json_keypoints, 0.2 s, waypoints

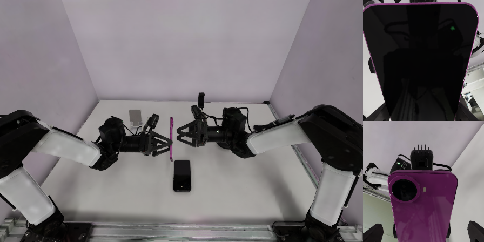R 259 13 220, -3 100 -1, 48 1 -87, 93. L 224 52 205, 1 -100 -2, -48 -2 88, 71. Camera -175 8 661, 75 0 -66, 1 -100 1
{"right": {"points": [262.0, -106.7, 221.2, 231.1, 12.8, 269.9, 286.0, 13.6, 170.6]}, "left": {"points": [222.7, 171.9, 207.6, 201.9, 51.0, 245.2, 245.4, 52.8, 165.5]}}

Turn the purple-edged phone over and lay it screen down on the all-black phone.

{"right": {"points": [261.1, -91.6, 224.2, 231.5, 28.1, 273.4, 285.1, 28.6, 173.1]}, "left": {"points": [222.7, 171.9, 207.6, 204.9, 51.1, 239.7, 242.4, 52.7, 171.0]}}
